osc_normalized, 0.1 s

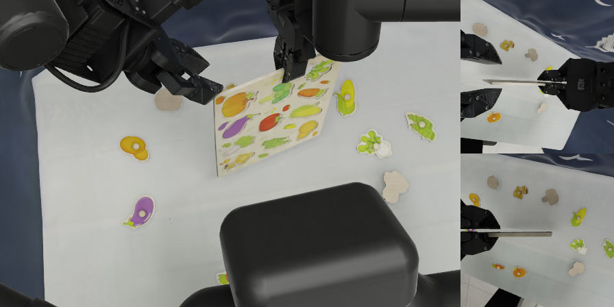R 363 -63 308, -24 6 -97, -93 -30 21, 6. L 350 63 375, 0 -51 -86, -91 -35 21, 40. Camera 78 65 1139, 21 -3 -98, -13 -99 0

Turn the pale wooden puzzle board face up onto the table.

[-0.002, 0.001, -0.003, 0.003, 0.002, -0.001, 1.00, -0.004, -0.024, 0.000, -0.007, -0.002, -0.017, 0.24]
